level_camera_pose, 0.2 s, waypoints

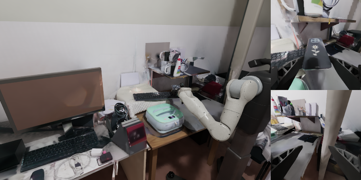R 1106 486 1213, -65 26 71, 74 -1 68, 82. L 385 511 1131, 12 33 94, 99 -1 -12, 77. Camera 744, 0 40 92, 100 0 0
R777621553435526571574499568082 L596628533512533594599499488077

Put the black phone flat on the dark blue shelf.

L613627534533533588594500465036
